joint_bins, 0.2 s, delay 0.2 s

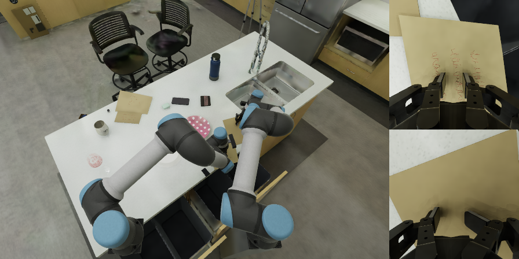R joints -199 -8 48 -114 -78 -19, 771 -373 16, -18 28 -94, -5 -96 -28, 40. L joints -233 -18 79 -162 -95 27, 526 -222 27, 4 -19 -98, -99 -15 0, 26. Camera -127 4 1338, 55 -2 -84, -4 -100 0

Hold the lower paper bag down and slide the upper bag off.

128 128 128 128 128 128 119 128 126 136 122 128 129 77
